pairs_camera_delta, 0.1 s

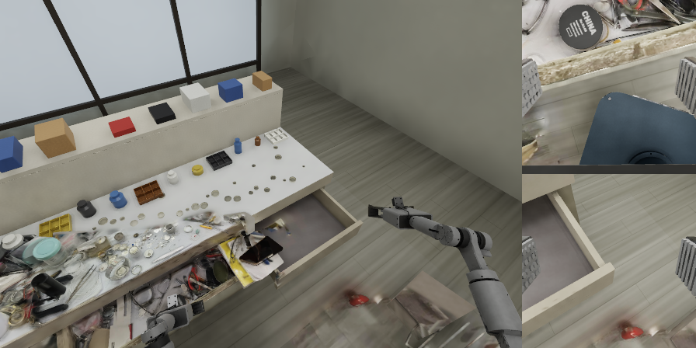R 438 121 900, 1 -7 100, 100 -2 -1, 81. L -253 438 791, -12 38 92, 95 -22 22, 81. Base. Camera 858, 1 -69 -72

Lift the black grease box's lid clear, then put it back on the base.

R: rotation rx=+0.0 ry=+0.0 rz=+0.1 | L: position x=-15 y=-7 z=+22 rotation rx=-3.7 ry=+0.4 rz=-1.8
